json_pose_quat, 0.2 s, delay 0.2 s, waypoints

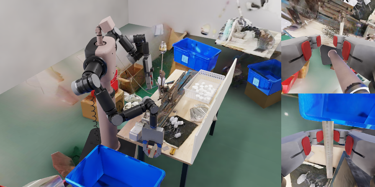R 415 -409 -18, -1 0 -100, -97 24 1, 23. L 358 143 210, 14 -15 -98, -15 -98 13, 50. Camera 457 -1623 1346, -8 82 -56, 99 10 0
{"right": {"position": [0.415, -0.409, -0.018], "rotation": [0.002, 0.616, -0.788, -0.002], "gripper": 0.023}, "left": {"position": [0.358, 0.143, 0.210], "rotation": [0.069, 0.992, -0.068, 0.077], "gripper": 0.050}}

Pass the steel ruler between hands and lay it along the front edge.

{"right": {"position": [0.414, -0.410, -0.011], "rotation": [0.003, 0.615, -0.788, 0.000]}, "left": {"rotation": [0.069, 0.992, -0.070, 0.076], "gripper": 0.055}}
